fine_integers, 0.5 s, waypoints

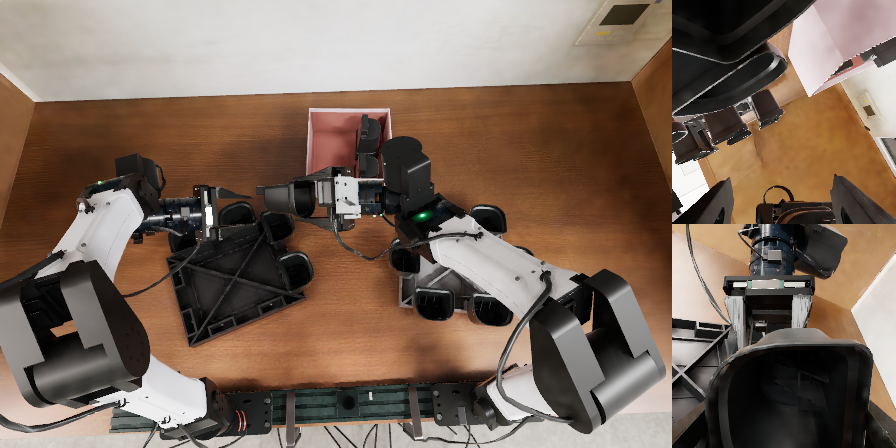R 336 73 236, 12 97 -23, 89 0 45, 62. L 352 185 160, 22 -86 -47, 90 -1 44, 49. Camera 66 22 794, 37 -1 -93, -4 -100 -1
33620,7304,23622,-11916,-17198,-14684,6230,35249,18489,15961,16702,12642,-4848,4855

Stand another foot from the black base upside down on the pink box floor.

32101,7239,21363,-11792,-17065,-13913,5516,34804,15955,17490,15815,12516,-5795,4950
